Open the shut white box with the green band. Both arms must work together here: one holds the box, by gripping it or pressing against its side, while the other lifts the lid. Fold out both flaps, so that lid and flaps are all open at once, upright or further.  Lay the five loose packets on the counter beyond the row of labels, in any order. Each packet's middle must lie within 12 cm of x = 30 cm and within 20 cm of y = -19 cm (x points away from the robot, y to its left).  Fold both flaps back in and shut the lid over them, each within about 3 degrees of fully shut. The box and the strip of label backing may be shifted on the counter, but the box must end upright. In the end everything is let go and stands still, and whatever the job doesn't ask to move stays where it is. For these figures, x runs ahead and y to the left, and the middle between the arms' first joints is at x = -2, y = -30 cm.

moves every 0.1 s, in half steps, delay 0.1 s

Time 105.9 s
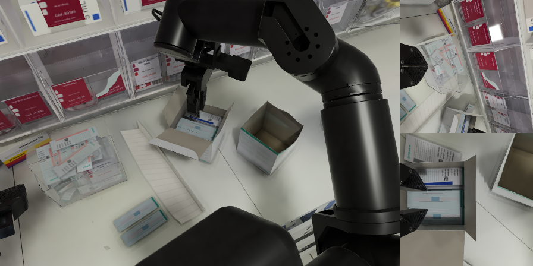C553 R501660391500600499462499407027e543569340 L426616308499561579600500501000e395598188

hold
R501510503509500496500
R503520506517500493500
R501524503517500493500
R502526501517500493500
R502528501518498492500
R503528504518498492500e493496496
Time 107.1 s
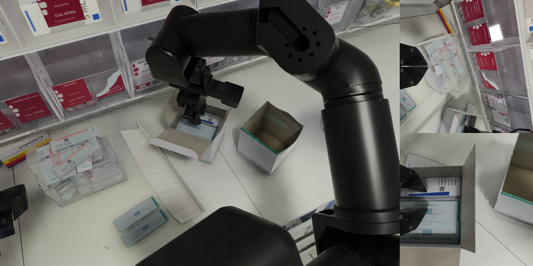C553 R502669394511595528463530412023e543569340 L426616308499561579600500501000e395598188

R503516504510498494500
R504518502510498494500
R504514500509500496500
R502514501
R502514501e508518511
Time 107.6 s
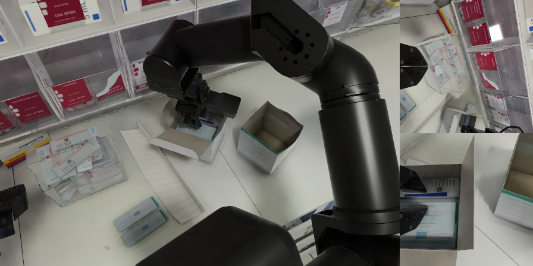C553 R503673395514592535465538415023e542570340 L426616308499561579600500501000e395598188

R502514501e508520514
R498510499
R498506499
R499506502
R497508501
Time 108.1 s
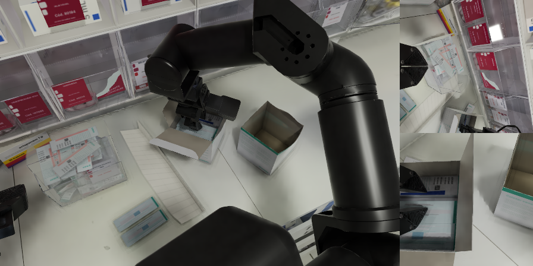C553 R503675395515592536465539415023e543572342 L426616308499561579600500501000e395598188

R498506504
R500504504503500499500
R502504505505500498500
R503504504
R504504502e505512507
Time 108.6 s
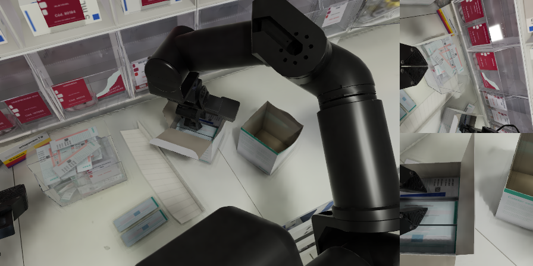C553 R503675396515591538465541416023e543573342 L426616308499561579600500501000e395598188

R503502504501500498500e507512508
R501504503
R501504503503500499500
R503504504
R504504502
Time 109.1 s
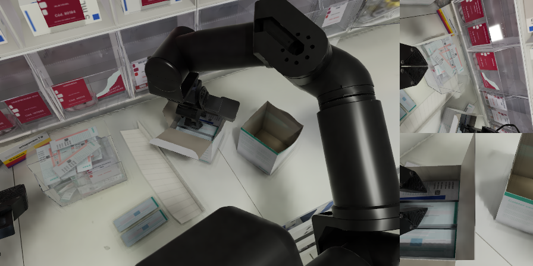C553 R503675398516590540466543417023e543574343 L426616308499561579600500501000e395598188

R503504504503500499500
R503504504
R504504502504500497500
R504502502
R503504499
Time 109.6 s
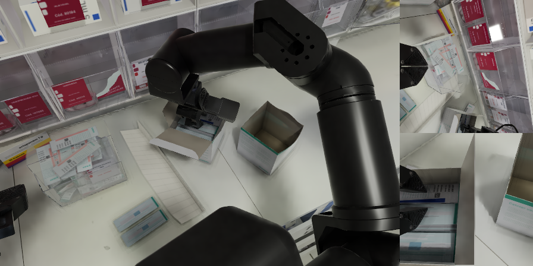C553 R504675399517589543466546418023e543575343 L426616308499561579600500501000e395598188

hold
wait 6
R503502504
R505502507
R505502507
R504496502
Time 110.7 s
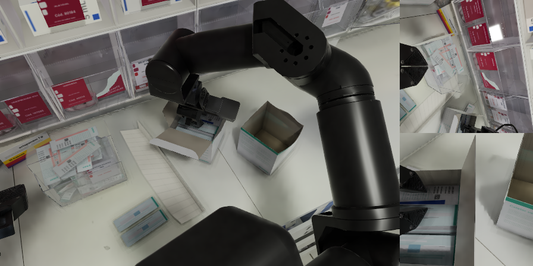C553 R504675400517589543466546418023e543575343 L426616308499561579600500501000e395598188

R501490498
R499490497
R496492498
R497494496
R497494496
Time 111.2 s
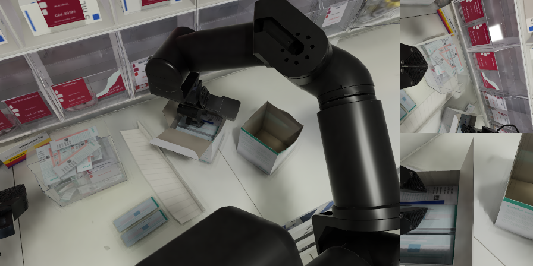C553 R505674399517589542466545418023e543574343 L426616308499561579600500501000e395598188

R497494496
R496496498
R496498498
R496500500
R496502500e503510506
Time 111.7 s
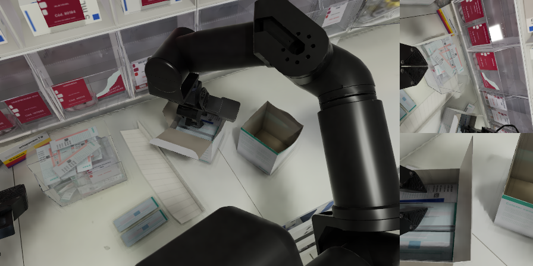C553 R504674398517589542466545418023e544574343 L426616308499561579600500501000e395598188

Re506510506
R497502501
R498500504
R499502502
hold
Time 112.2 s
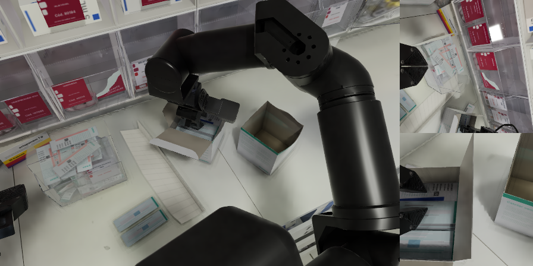C553 R504675398517589542467546418023e544575343 L426616308499561579600500501000e395598188

hold
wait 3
R497502496
R497502494496500503500
R495502493494500503500
R494502490495500502500
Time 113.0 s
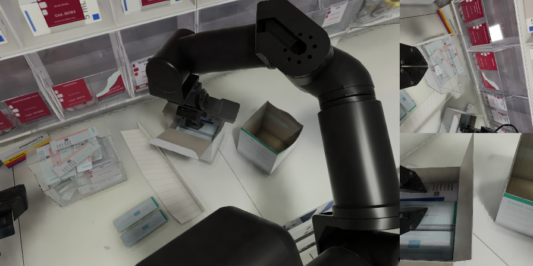C553 R504675398516590541466544417022e544575343 L426616308499561579600500501000e395598188

R497496494495500502500
R498490495495500502500
R497490496488500505500
R495492497482500508500
R496494500485502508500
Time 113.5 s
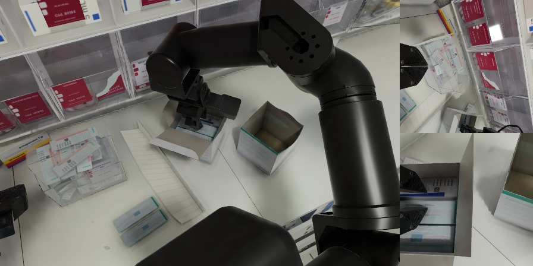C553 R503674396513594532465535413022e545575343 L426616308499561579600500501000e395598188

R496496498487500507509
R496498495485500506509
R497498496485502508507e493494496
R496496500490500506500e492490493
R502492505492500502507
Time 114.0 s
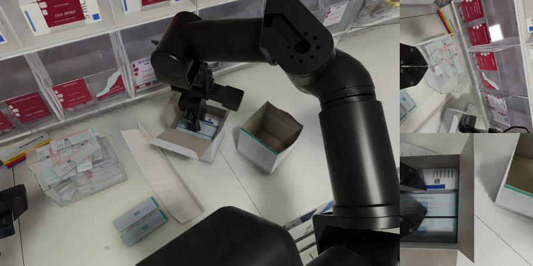C553 R502675394508598519463521409030e545576344 L426616308499561579600500501000e395598188

R497494501488500505506
R500498500485502506505
R500498500491502504500
R502498501491502504507
R499498497485500506506
